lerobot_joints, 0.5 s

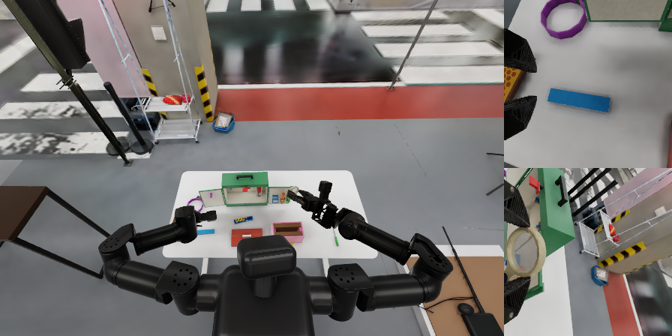R joints -65 -83 76 -136 -111 3 -28, 490 -160 303, 77 45 -45, 27 -87 -42, 61. L joints -77 76 -97 -136 9 75 -40, 381 370 109, 25 16 -96, -94 -21 -28, 31. Camera -114 14 1263, 62 3 -79, 2 -100 -2
{"right_j1.pos": -64.6, "right_j2.pos": -83.3, "right_j3.pos": 76.4, "right_j4.pos": -136.2, "right_j5.pos": -110.9, "right_j6.pos": 3.0, "right_j7.pos": -27.6, "right_grip.pos": 64, "left_j1.pos": -77.0, "left_j2.pos": 76.4, "left_j3.pos": -96.9, "left_j4.pos": -136.1, "left_j5.pos": 9.4, "left_j6.pos": 75.1, "left_j7.pos": -40.4, "left_grip.pos": 32}

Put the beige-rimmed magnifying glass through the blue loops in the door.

{"right_j1.pos": -53.7, "right_j2.pos": -64.9, "right_j3.pos": 70.2, "right_j4.pos": -137.5, "right_j5.pos": -107.4, "right_j6.pos": -19.8, "right_j7.pos": -47.2, "right_grip.pos": 21, "left_j1.pos": -86.1, "left_j2.pos": 78.7, "left_j3.pos": -113.7, "left_j4.pos": -132.7, "left_j5.pos": -14.5, "left_j6.pos": 65.7, "left_j7.pos": -61.3, "left_grip.pos": 33}
